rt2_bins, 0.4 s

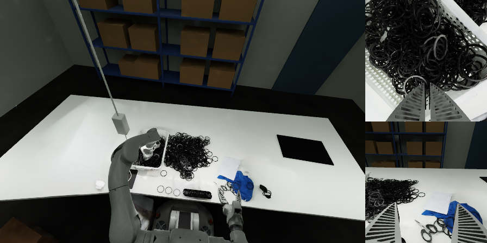R 355 -262 228, 93 -1 -37, -1 -100 1, 119. L 576 366 134, 8 27 -96, -69 -68 -25, 7. Camera -51 35 1280, 68 5 -73, 10 -99 3

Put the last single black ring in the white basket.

0 128 128 128 128 128 128 3 114 89 148 117 130 142 168
